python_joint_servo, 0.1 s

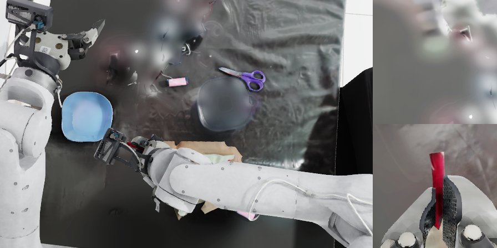R joints -15 -74 -10 -99 -31 19 49, 353 118 84, 29 47 -83, 93 -33 14, 4. L joints 71 -80 -93 -118 74 -5 -51, 561 251 333, 96 -14 -24, -15 -99 -2, 121. Camera 224 -5 1129, 19 2 -98, 12 -99 0
right.servo_j([-0.258, -1.287, -0.181, -1.733, -0.533, 0.333, 0.854])
right.gripper.move(0.004)
left.servo_j([1.238, -1.401, -1.616, -2.054, 1.299, -0.084, -0.890])
left.gripper.move(0.121)

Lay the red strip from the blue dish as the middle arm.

right.servo_j([-0.255, -1.195, -0.192, -1.811, -0.567, 0.277, 0.845])
right.gripper.move(0.001)
